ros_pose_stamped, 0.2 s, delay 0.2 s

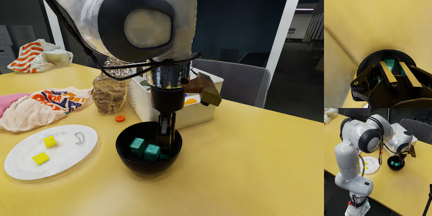R 454 -191 56, -1 1 -100, -93 -36 1, 32. Camera 170 -333 332, 78 42 -47, 48 -88 1
pose: {position: {x: 0.4538, y: -0.1906, z: 0.0561}, orientation: {x: 0.826, y: -0.564, z: -0.007, w: 0.002}}
gripper: {position: 0.0323}

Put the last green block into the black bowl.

pose: {position: {x: 0.4573, y: -0.1903, z: 0.0491}, orientation: {x: 0.825, y: -0.566, z: -0.004, w: -0.001}}
gripper: {position: 0.0004}
